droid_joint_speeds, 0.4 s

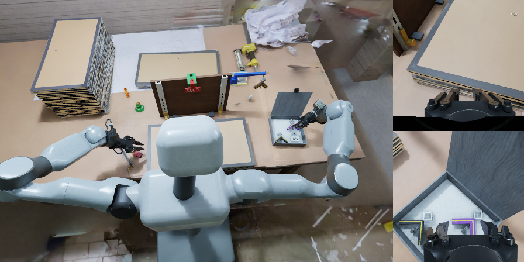R joints 16 -6 -52 69 29 -22 -72, 411 -655 84, 34 20 -92, 62 -78 6, 64. L joints 79 27 -21 -119 -63 5 36, 344 226 87, 15 -60 -79, -97 -25 0, 27. Camera -193 -37 1215, 47 -3 -88, -9 -100 -1

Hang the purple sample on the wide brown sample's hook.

[-0.03, 0.06, -0.01, -0.09, -0.03, 0.01, -0.04, 0.27, 0.00, 0.00, 0.00, 0.00, 0.00, 0.00, 0.00, 0.70]
